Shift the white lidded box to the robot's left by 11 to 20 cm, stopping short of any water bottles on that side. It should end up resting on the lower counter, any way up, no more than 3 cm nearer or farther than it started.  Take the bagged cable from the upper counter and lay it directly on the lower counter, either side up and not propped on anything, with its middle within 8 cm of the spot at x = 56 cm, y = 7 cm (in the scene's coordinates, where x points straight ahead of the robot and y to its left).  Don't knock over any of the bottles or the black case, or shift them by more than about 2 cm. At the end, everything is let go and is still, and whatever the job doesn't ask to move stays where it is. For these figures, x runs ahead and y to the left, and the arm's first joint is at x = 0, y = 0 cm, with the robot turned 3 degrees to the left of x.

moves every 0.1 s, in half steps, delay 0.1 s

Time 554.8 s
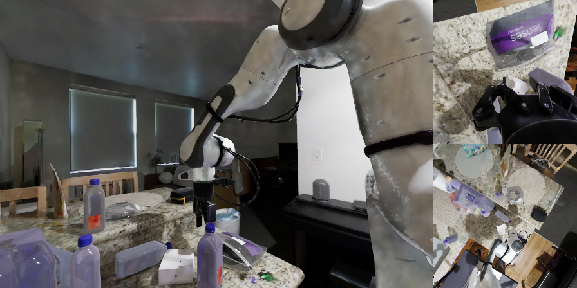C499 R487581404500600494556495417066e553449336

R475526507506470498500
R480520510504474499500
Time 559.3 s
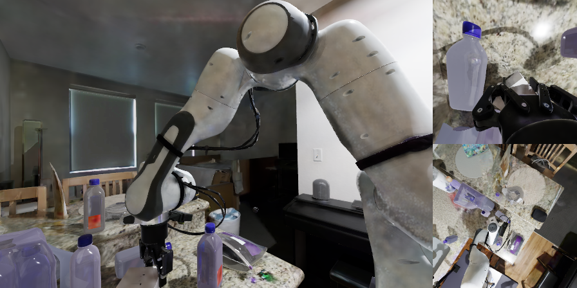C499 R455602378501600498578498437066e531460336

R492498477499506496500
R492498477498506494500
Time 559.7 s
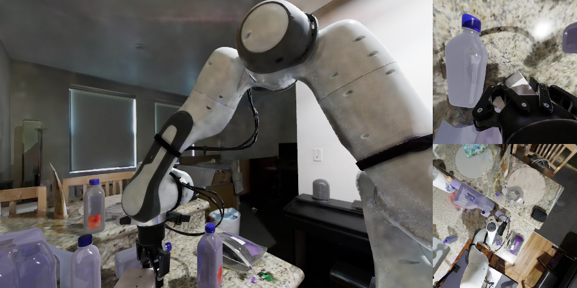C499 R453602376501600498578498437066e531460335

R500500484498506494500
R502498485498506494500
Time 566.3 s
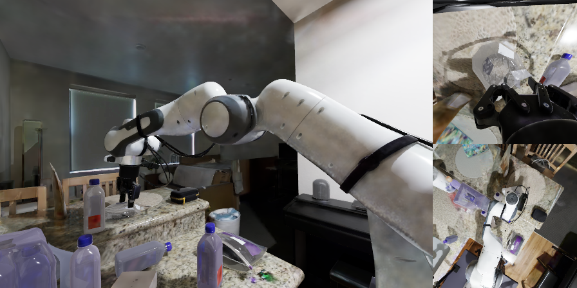C499 R407567430485598509582518445060e515490355

R489558507
R489536505503500505500
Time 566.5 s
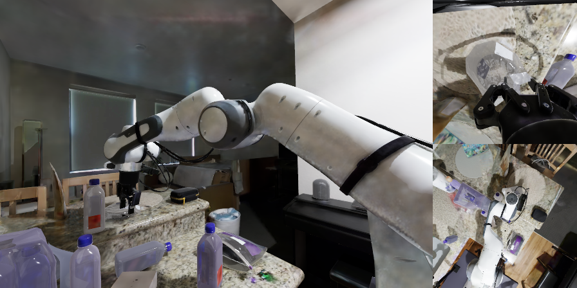C499 R407573430486599509582517445060e514492355

R489520505504500507500
R491508505503500505480
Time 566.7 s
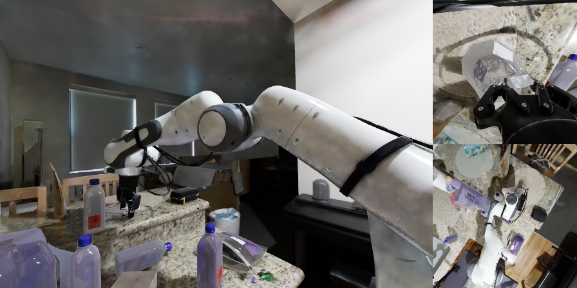C499 R407575430485598509582517445060e514493356

R493504504503500505480
R495502503503500505468
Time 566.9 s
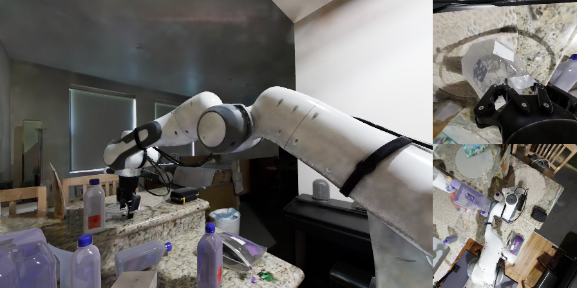C499 R406575430485598510582518445047e513494356

R495502503503500505478
R495502503503500505463
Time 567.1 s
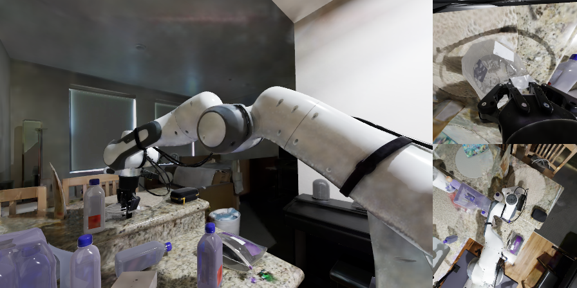C499 R406575430485598510582518445028e513494356

R496504501503500503472
R498504501503500503475
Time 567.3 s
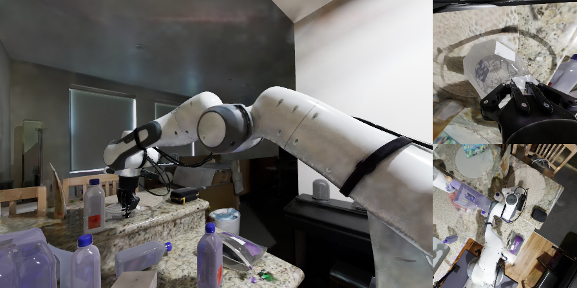C499 R406575431484598510581519445025e513494356

R499502498501500502476
R503502497500500500476
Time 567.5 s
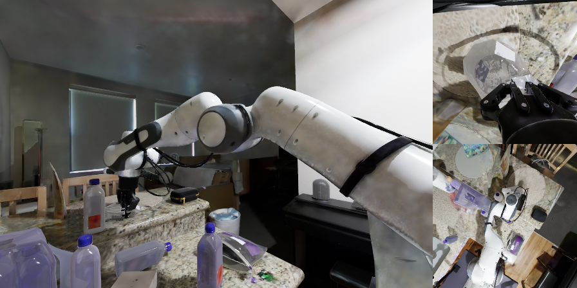C499 R405575431483598511581520445025e513493356

R503502495
R503502495
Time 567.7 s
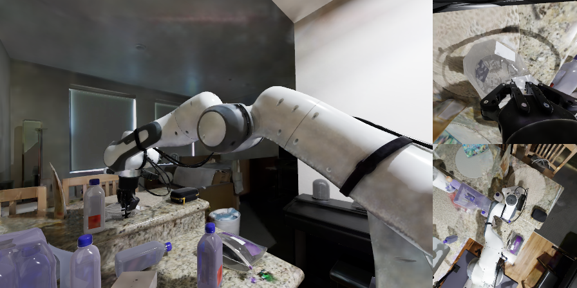C499 R405575431483598511581520445025e514493356

R503502497
R503502497
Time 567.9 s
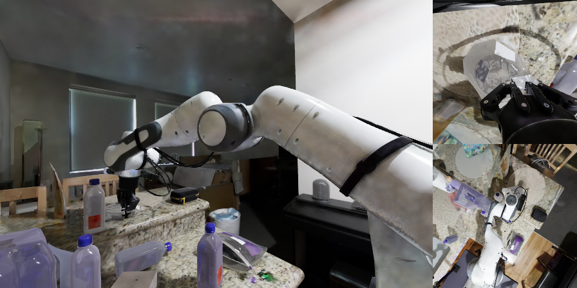C499 R405575431483598511581521445025e514493356

R505484497
R506466498
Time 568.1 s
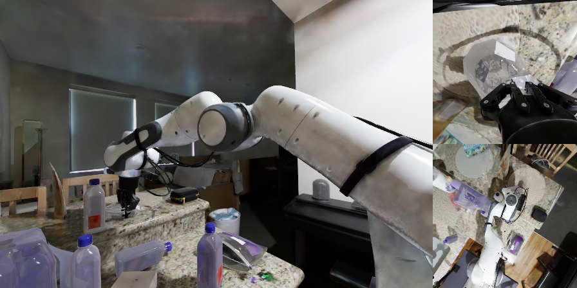C499 R405575431483598511581521445025e514493355

R520432507
R535400515
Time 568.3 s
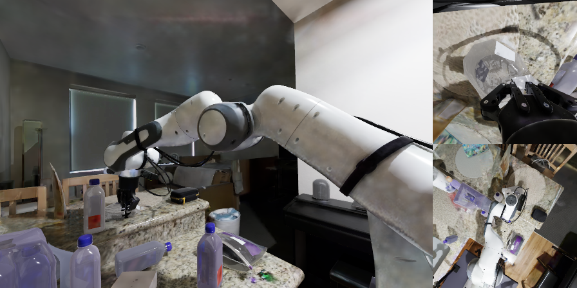C499 R405574431482598511581521445025e514492355

R535406515
R532428512
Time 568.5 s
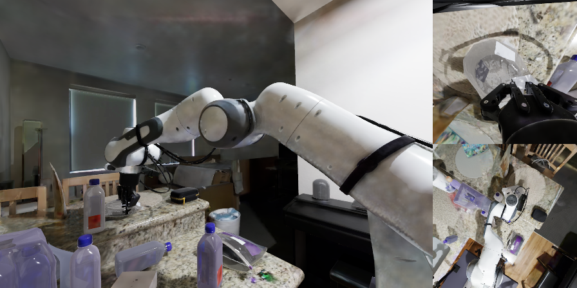C499 R407568432482598512581521446025e515489355

R524456506
R515480502
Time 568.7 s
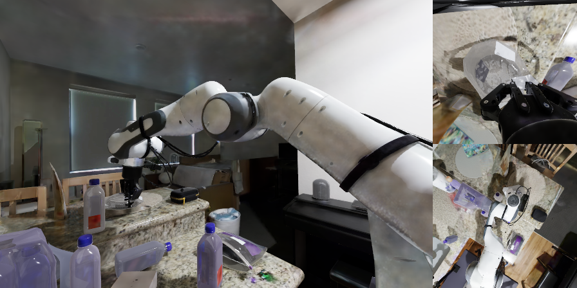C499 R408564433482598512581522445025e517487355

R511488501
R509488502
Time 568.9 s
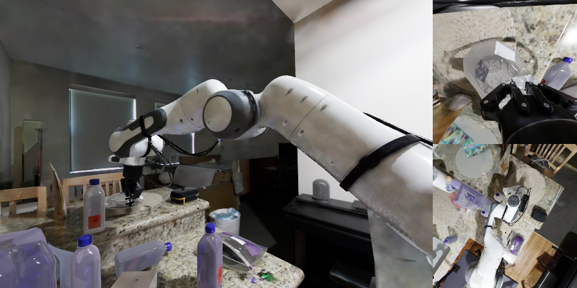C499 R409564433483598511581521445025e517486355

R505484503
R503484505
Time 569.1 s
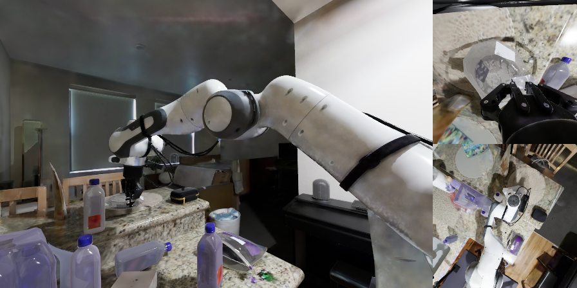C499 R410564432483598511581520445025e517486355

R502486506
R500490506
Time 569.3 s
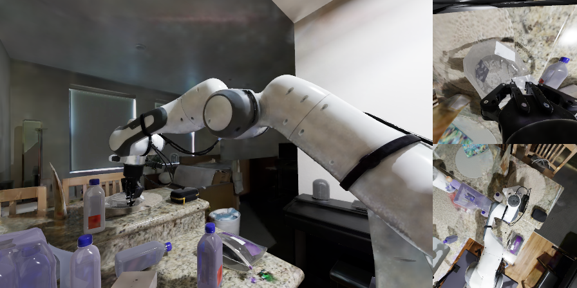C499 R410563432483598510581520445025e517486355

R497496505
R497502503
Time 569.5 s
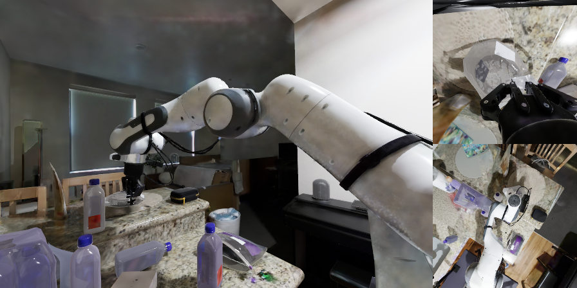C499 R410562433483598510581520445025e517485355

R497504503
R497506503
